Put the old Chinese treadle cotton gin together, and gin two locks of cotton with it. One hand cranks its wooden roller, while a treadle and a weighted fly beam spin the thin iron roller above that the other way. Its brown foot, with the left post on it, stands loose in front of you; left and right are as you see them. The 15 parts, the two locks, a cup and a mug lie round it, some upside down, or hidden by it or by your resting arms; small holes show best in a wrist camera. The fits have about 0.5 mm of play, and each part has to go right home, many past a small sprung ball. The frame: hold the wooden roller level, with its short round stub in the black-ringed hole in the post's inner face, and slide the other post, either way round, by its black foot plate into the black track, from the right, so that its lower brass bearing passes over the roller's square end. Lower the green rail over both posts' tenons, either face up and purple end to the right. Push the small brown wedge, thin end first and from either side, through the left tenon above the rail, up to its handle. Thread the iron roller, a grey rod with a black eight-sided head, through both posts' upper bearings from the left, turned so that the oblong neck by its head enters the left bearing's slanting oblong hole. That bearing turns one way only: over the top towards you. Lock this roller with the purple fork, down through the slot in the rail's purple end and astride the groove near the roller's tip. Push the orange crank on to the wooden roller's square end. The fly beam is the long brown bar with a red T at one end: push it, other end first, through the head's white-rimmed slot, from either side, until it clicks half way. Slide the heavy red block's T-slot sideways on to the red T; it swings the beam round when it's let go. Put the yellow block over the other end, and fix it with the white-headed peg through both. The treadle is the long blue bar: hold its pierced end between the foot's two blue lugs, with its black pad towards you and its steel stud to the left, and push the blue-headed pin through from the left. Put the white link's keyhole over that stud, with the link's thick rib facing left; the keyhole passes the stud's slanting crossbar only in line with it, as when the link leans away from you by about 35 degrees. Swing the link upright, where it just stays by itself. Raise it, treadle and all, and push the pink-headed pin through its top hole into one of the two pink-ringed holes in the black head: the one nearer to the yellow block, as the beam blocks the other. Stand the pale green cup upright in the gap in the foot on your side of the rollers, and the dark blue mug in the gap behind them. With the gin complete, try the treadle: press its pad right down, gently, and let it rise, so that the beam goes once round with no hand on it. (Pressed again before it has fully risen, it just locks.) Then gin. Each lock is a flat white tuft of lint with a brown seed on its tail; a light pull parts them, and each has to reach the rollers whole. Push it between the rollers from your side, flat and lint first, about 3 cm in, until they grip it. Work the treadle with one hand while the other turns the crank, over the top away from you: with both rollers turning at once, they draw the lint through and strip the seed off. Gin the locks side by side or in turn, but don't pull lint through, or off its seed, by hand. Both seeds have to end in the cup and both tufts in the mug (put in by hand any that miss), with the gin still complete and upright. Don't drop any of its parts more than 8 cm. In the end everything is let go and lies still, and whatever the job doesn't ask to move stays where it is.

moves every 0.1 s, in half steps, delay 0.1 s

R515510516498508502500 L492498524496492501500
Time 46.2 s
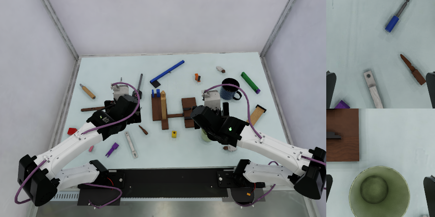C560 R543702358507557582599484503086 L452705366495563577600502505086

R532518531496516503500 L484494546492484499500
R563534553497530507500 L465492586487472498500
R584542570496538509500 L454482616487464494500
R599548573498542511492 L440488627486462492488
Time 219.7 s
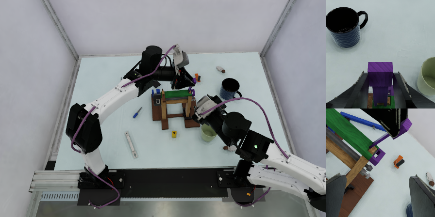C560 R529671357450509586573450547059 L530671383598517508508499400021

L502478489
L502480489
L501484492
L494496501
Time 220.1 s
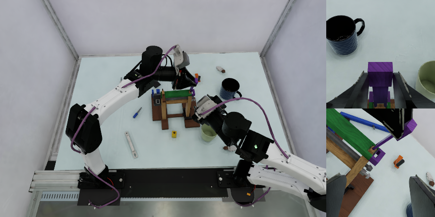C560 R529671357450509586573450547059 L532668381599514504504502400021

L488506512497494505490
L490512514495494505490
L492514512495494505490
L494512511495494505490
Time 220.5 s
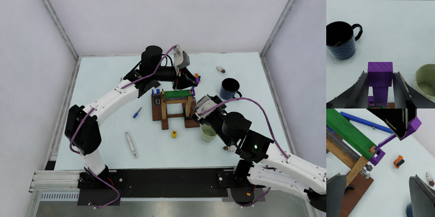C560 R529671357450509586573450547059 L532666380599513503503503400021

L494512511495494505490
L496510511497496505490
L498506509
L499500508
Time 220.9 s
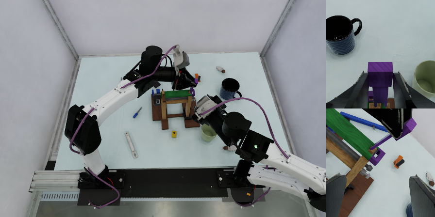C560 R529671357450509586573450547059 L531668380599516505505500400021

L503498506
L503498506
L503504504
L502506502
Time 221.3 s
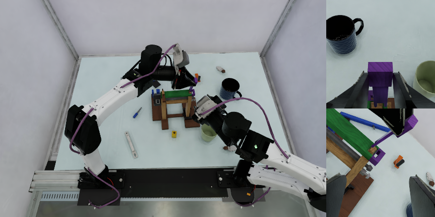C560 R529671357450509586573450547059 L531667381599516505505501400021

L502508502
L502508502
L502506502
L502504502
hold
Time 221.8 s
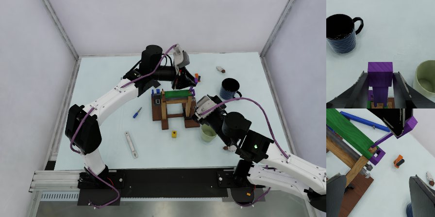C560 R529671357450510586573450548059 L531668381599516505505500400021

hold
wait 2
L498496500501500494490
L496496503502500487490
L496496501501500484490
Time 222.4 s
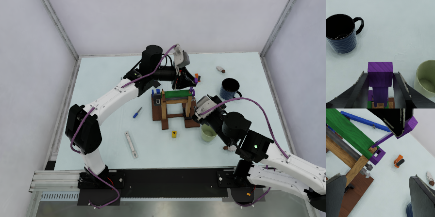C560 R529671357450510586573450548059 L531667382599514506506502400021

L495500497499500482490
L496492491498502480490
L495482487502504477490
L493480485502504477490
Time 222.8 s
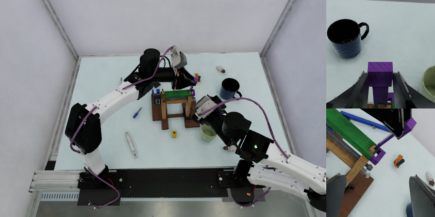C560 R529671357450510586573450548059 L531670383599509508508501400021

L491478485502504479490
L491474485502504477490
L493472483502504477490
L493482483501504482490
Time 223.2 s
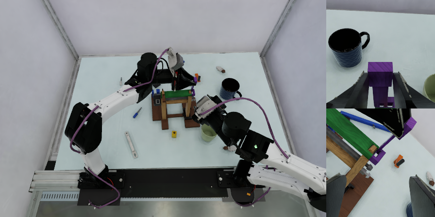C560 R529671357450510586573450548059 L530669384600499508508501400021

L493490483502504487490
L493496485501504492490
L494500487
L494500487
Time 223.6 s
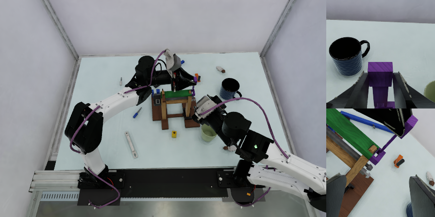C560 R529671357450510586573450548059 L530668383600495507507502400021

L494502487
L494504487
L494506487
L494506487
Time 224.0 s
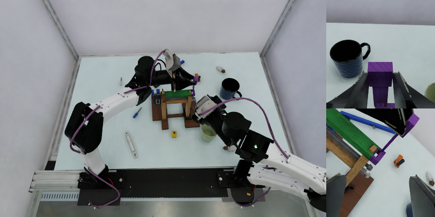C560 R529671357450510586573450548059 L530668383600494507507503400021

L494504489
L494494491
L497488494
L497488494
